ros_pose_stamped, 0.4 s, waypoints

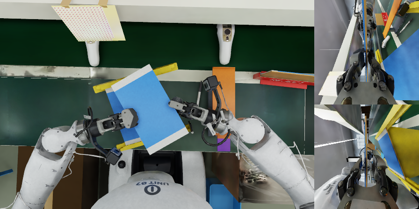R 318 -51 260, 34 94 -2, -1 -2 -100, 30. L 277 65 260, 28 -96 0, -1 0 -100, 6. Camera 298 -12 962, 3 1 -100, 0 -100 -1
right_pose: {position: {x: 0.3177, y: -0.0506, z: 0.2598}, orientation: {x: -0.704, y: 0.124, z: -0.120, w: 0.689}}
right_gripper: {position: 0.0296}
left_pose: {position: {x: 0.2773, y: 0.0649, z: 0.2605}, orientation: {x: -0.103, y: 0.699, z: -0.701, w: 0.098}}
left_gripper: {position: 0.0065}

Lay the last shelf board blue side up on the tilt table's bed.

right_pose: {position: {x: 0.3276, y: -0.0309, z: 0.2636}, orientation: {x: -0.706, y: 0.122, z: -0.121, w: 0.687}}
right_gripper: {position: 0.0000}
left_pose: {position: {x: 0.2774, y: 0.0650, z: 0.2609}, orientation: {x: -0.103, y: 0.699, z: -0.701, w: 0.097}}
left_gripper: {position: 0.0000}
